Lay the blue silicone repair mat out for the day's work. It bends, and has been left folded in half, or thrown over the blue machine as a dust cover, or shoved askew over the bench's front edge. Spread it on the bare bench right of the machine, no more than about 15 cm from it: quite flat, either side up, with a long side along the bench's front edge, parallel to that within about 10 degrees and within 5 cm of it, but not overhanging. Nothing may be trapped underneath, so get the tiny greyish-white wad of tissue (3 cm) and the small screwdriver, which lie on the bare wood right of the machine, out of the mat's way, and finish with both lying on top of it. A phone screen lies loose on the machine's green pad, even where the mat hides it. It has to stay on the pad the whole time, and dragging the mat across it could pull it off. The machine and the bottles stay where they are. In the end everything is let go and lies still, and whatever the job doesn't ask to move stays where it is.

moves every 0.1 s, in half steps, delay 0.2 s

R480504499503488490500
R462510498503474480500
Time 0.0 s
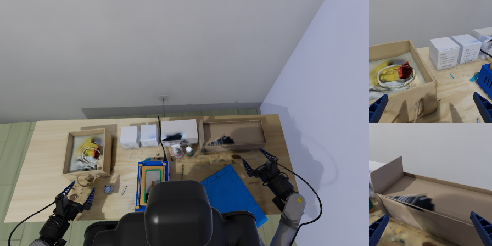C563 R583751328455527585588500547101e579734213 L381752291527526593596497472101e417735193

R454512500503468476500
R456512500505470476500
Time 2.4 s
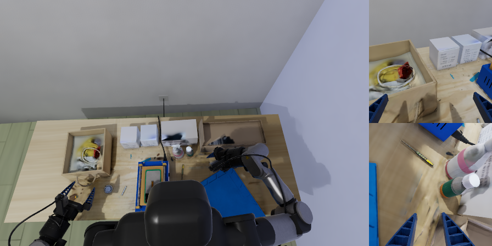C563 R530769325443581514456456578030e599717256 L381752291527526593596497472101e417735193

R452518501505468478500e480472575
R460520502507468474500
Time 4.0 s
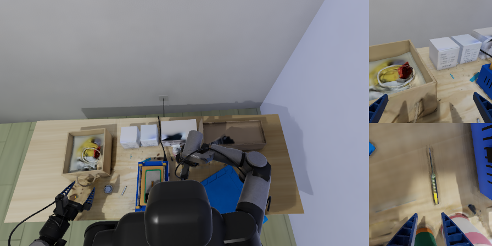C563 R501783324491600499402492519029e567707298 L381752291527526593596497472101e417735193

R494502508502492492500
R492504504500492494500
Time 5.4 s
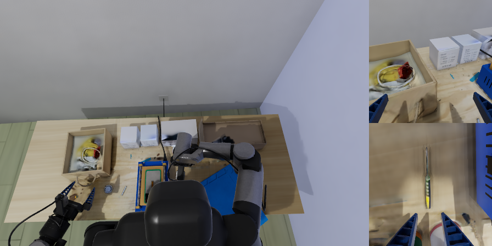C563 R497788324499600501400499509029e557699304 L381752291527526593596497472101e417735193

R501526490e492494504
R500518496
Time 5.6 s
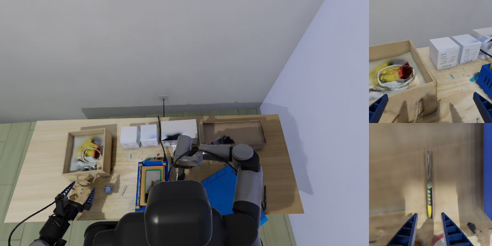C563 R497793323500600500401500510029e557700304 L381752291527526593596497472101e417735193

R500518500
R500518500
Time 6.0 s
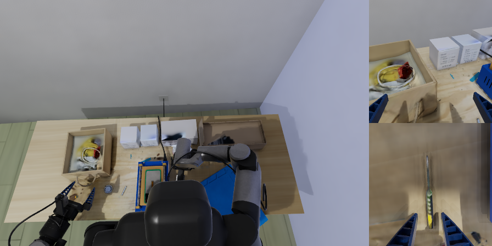C563 R497796322500600501401500511029e555701304 L381752291527526593596497472101e417735193

R500514496
R500514498
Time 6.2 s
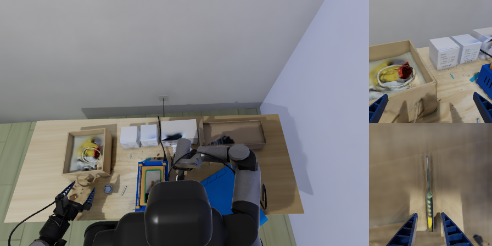C563 R497798322500600501401500511029e555701304 L381752291527526593596497472101e417735193

R500514498e494498502
R500510498e496496502
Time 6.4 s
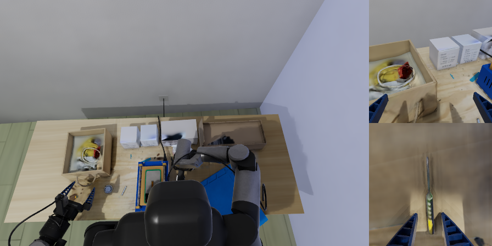C563 R497799322500600501401500511029e555702303 L381752291527526593596497472101e417735193

R500504500500500500472
R500502500500500500472
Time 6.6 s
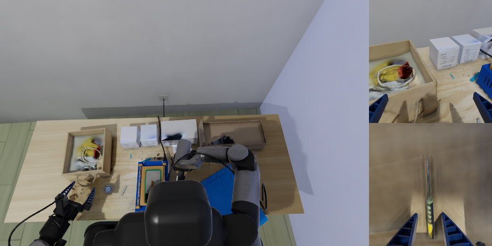C563 R497800322500600501401500511029e554702303 L381752291527526593596497472101e417735193

R500500500500500500484
R500502500500500500494
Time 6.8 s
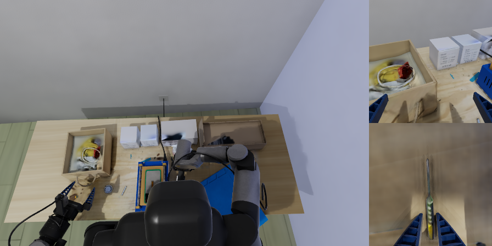C563 R497800322500600501401500511012e554702304 L381752291527526593596497472101e417735193

R500502500500500500494
R500500500500500500494
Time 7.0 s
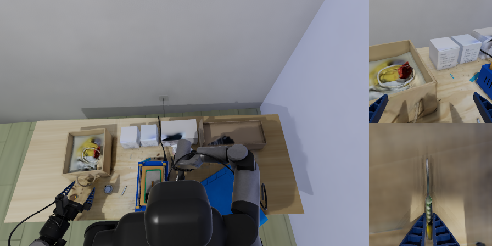C563 R497800322500600501401500511007e554701304 L381752291527526593596497472101e417735193

R500500500
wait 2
R500500500
R508464494500492500494
R517426489500486500494
R527438487500474502494
R535472482500464502494
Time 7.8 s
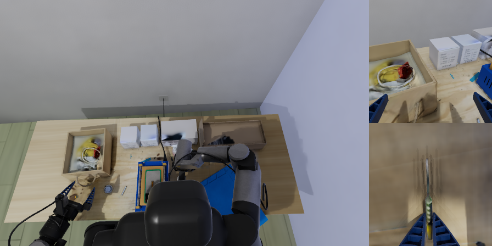C563 R498796320501600500400501508007e556699304 L381752291527526593596497472101e417735193

R543494474500464500494
R544498472500464500494
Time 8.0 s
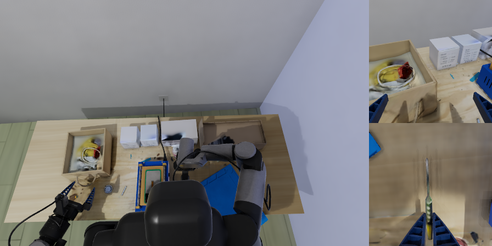C563 R501791319500600500400500496007e561695304 L381752291527526593596497472101e417735193

R544502470500462500494
R544502472500462500494
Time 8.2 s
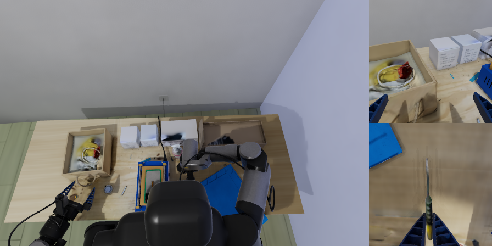C563 R505791317500600500402500482007e565694303 L381752291527526593596497472101e417735193

R544500470500464500494
R546500472500464500494
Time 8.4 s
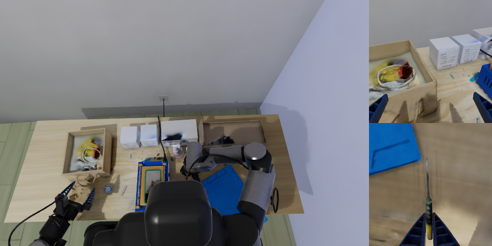C563 R510791314500600500405500468007e569693302 L381752291527526593596497472101e417735193

R546502470500464500494
R544502472500464498494
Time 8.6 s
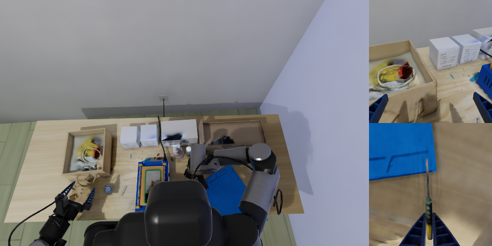C563 R514791311500600501410500456007e573691300 L381752291527526593596497472101e417735193

R544500470498462498494
R544500470500464500494
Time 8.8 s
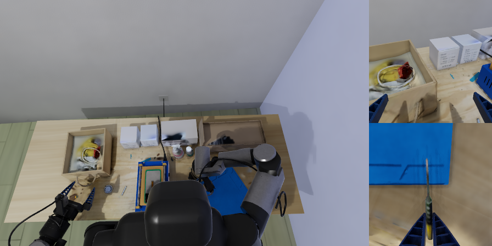C563 R518791309500600501417500444007e577690299 L381752291527526593596497472101e417735193

R544500472500464500494
R544500470498464500494
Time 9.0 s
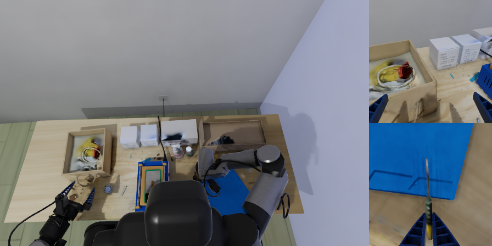C563 R523791306500600500426500433007e580688297 L381752291527526593596497472101e417735193

R544500472500464500494
R544500472500464500494
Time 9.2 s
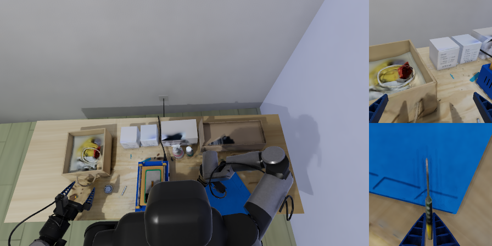C563 R527791303500600500436500423007e584687295 L381752291527526593596497472101e417735193

R544500468498464500494e540498466
R544500470500464500494e542500462
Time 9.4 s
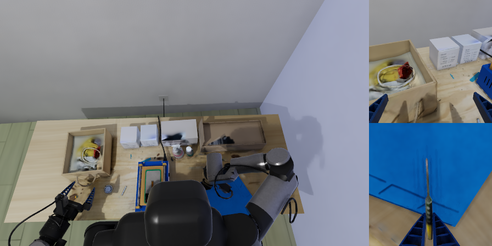C563 R531791301500600501448501415007e587685293 L381752291527526593596497472101e417735193

R544500470500464500494
R542500470498464500494
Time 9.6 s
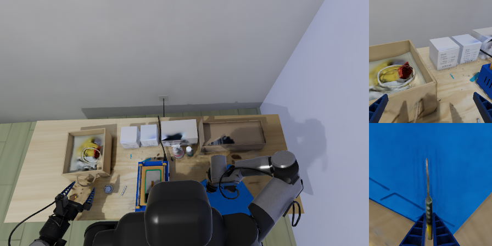C563 R536791298500600501460501408007e591684289 L381752291527526593596497472101e417735193

R544500470498466500494
R544500470500464500494
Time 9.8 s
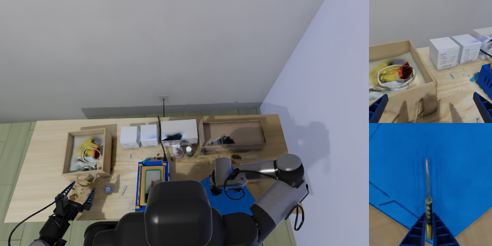C563 R540791295500600501473501404007e594683286 L381752291527526593596497472101e417735193

R542504470500464500494e534496458
R538506472498470500494e530502458
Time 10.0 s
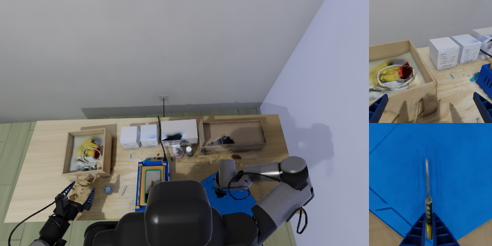C563 R544792293500600501487500401007e597682283 L381752291527526593596497472101e417735193

R527506479498482500494
R513512489500492500494
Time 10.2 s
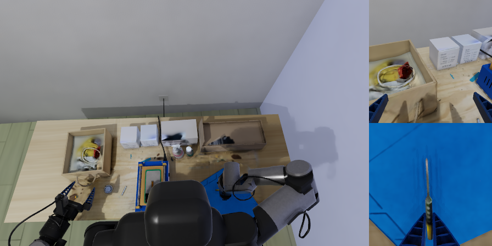C563 R548792290500600500500500400007e600681279 L381752291527526593596497472101e417735193

R504520494500496500494
R502522494500496500494
